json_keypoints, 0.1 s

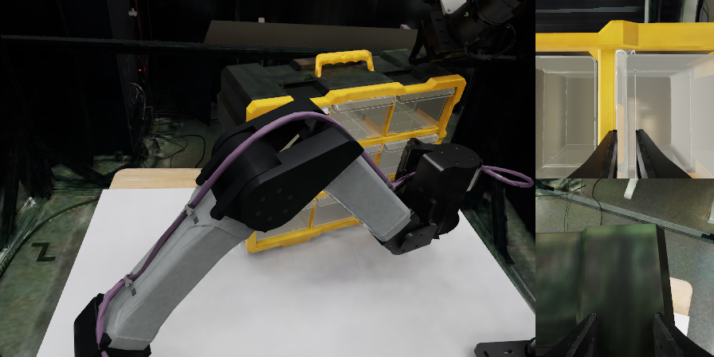R 409 -201 326, 64 18 -74, 26 -97 0, 36. L 318 -182 195, 98 -20 1, 1 -1 -100, 11. Camera -229 145 554, 78 -10 -61, -8 -100 5
{"right": {"points": [331.4, -221.6, 415.4, 401.6, -173.6, 326.2, 416.0, -227.6, 326.0]}, "left": {"points": [200.7, -157.6, 193.4, 318.3, -182.3, 179.4, 318.0, -182.0, 210.3]}}

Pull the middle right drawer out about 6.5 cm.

{"right": {"points": [336.9, -221.6, 402.4, 402.2, -175.9, 308.4, 416.1, -229.8, 308.4]}, "left": {"points": [183.0, -161.6, 192.8, 300.6, -186.5, 181.8, 300.3, -185.8, 207.7]}}
